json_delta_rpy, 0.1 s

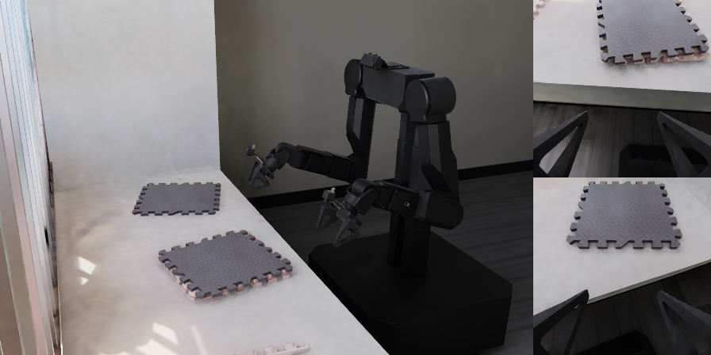R 556 -220 58, 67 -22 -71, -31 -95 0, 99. L 502 300 72, 70 4 -72, 6 -100 0, 99. Base. Camera 1203 1639 801, -33 -88 -34, -93 36 0

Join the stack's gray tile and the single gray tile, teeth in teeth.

{"base": {"forward": 4.8, "left": 0.7, "turn_left": 0.0}}
